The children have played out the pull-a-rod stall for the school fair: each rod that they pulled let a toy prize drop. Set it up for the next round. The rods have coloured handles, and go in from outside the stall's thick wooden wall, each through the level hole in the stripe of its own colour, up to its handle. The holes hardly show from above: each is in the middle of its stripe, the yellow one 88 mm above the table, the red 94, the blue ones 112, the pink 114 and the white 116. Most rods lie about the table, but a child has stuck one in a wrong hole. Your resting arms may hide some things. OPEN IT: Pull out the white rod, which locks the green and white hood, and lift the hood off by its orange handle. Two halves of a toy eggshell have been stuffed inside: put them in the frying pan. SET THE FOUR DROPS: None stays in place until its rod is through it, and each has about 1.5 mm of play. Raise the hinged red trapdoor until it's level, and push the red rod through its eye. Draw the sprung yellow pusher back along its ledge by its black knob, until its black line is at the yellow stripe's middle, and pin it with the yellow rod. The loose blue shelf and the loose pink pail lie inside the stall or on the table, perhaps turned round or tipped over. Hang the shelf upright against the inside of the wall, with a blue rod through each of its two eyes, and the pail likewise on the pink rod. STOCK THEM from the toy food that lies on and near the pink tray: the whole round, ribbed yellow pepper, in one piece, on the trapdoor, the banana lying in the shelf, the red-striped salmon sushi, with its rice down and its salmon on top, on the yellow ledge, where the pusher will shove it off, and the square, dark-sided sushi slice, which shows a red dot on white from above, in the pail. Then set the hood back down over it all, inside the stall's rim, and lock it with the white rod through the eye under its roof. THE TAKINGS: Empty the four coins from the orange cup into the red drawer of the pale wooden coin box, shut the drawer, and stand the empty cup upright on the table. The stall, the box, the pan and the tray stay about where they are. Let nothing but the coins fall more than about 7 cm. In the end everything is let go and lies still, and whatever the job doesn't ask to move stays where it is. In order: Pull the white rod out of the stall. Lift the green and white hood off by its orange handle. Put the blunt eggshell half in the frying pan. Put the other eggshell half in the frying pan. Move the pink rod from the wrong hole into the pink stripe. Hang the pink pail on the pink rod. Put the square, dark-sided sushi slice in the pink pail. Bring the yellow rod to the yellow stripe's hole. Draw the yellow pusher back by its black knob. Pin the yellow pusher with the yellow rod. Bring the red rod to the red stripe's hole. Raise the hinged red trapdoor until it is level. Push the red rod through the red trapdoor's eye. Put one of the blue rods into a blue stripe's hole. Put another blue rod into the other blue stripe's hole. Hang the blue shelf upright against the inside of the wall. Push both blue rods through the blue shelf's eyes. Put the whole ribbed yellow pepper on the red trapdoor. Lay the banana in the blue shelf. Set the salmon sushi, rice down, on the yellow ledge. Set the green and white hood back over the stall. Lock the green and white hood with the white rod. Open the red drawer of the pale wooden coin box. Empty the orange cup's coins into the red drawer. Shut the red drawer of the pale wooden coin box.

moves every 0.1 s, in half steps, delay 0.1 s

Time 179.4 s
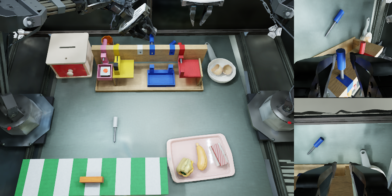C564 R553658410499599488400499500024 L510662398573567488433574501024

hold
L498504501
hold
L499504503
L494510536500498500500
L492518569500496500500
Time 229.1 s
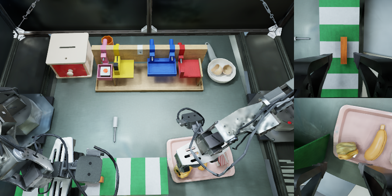C564 R536669274479596484406476477060 L466645263533594500498500600038

R505542506479602477500
R506540508481592478500
R507540510484582479500
R509544509486574478500
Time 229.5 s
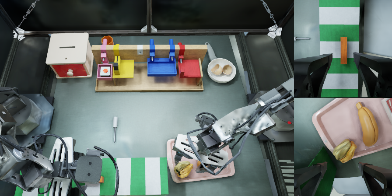C564 R535672274479596482409487540060 L466645263533594500498500600038

R509548509487570480500
R510566502493546485500
R512580497498522490500
R507570490500504496500
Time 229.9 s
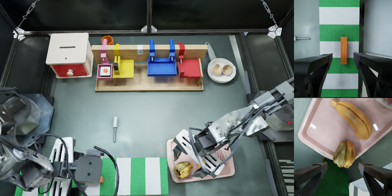C564 R534678275479596482430498571060 L466645263533594500498500600038

R503552483499498498500
R507536486
R512526492
R514520496
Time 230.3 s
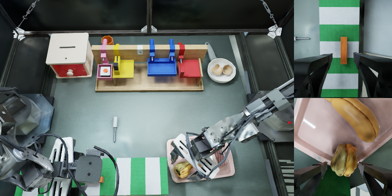C564 R532684273478596481431498572060 L466645263533594500498500600038

R514518496
R514518496
R514518496
R512514497
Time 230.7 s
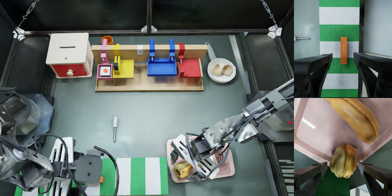C564 R532684273478596481431498572060 L466645263533594500498500600038

R509510500
R509508500
R506506504
R504504500
